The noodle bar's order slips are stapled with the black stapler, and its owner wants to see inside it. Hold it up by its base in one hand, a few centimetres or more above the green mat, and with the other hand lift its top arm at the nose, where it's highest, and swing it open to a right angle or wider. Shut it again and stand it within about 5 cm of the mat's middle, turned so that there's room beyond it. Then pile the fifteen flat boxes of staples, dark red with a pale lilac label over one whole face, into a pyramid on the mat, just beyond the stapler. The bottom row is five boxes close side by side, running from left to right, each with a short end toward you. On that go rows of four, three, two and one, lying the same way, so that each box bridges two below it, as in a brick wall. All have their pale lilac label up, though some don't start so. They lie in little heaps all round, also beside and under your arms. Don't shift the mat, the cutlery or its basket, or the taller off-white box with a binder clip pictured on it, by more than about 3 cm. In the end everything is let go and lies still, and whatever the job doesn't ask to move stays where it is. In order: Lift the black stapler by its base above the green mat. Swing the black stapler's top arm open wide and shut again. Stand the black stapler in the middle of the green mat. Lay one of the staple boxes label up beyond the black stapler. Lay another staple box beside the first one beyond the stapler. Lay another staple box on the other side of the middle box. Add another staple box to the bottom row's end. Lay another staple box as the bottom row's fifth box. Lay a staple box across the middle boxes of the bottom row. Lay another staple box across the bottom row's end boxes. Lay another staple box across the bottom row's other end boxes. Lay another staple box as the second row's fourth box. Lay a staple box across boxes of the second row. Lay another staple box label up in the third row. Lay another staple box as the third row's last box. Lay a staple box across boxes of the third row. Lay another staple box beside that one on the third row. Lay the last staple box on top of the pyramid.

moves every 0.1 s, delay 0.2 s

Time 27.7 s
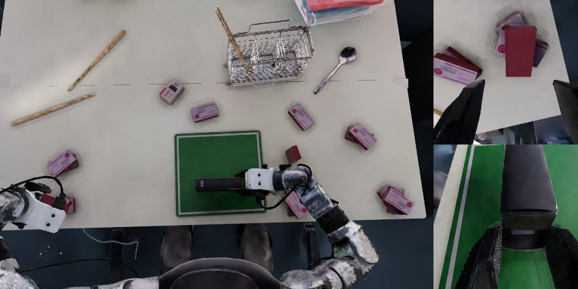C578 R515705263417556498497501600034e575668226 L402687250493600504459501409061e425631213

L497501497
L497501497
L497501497
L497501497
L499500499
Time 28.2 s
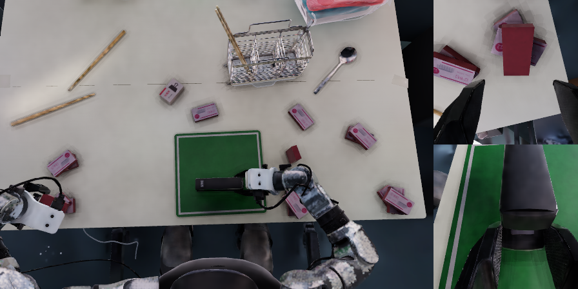C578 R515705263417556498497501600034e575668226 L402687249492600503460500409061e426631213

hold
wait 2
R500506500 L501500502503500504500
R500511500499499500490 L501501503505500509500
R501514499 L498501504507500515500
R501514498 L496495507506501519500
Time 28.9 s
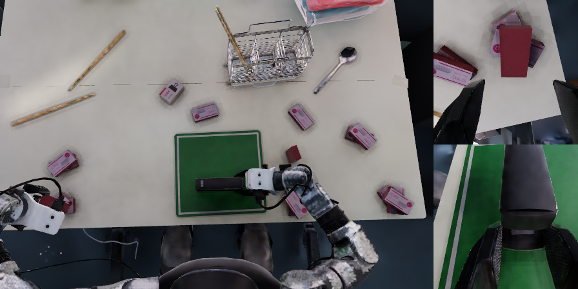C578 R515705263417556498498501600034e575669226 L402687249493600504461500408061e425633211

R500510499 L496504507505501513500
R500509498 L498514505503501508500
R500506498 L498515502501501504500
R499504498 L499516501e500497500
R499503498 L499515502e500496502
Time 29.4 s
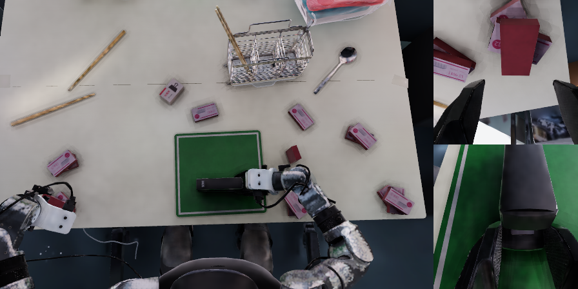C578 R515710264417555497497501600034e574671226 L401692249477597510462500407061e423643203

R499503498 L500515501
R500503498 L500513501
R500503498 L500511501
R500503498 L500509501
R500503498 L499509500
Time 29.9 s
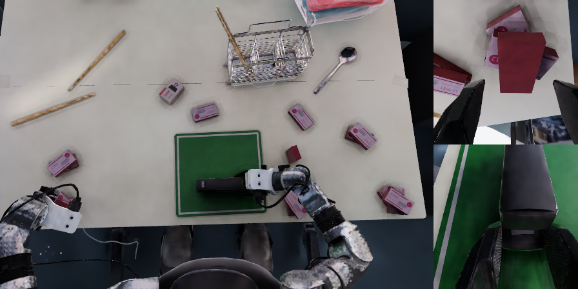C578 R515710264416555497497501600034e574671226 L401699249476597510462500407061e423643203

R500502499 L499508501
R500502499 L499508501
R501502499 L499506500
R501502499498500499521 L499503500
R501502499498500499521
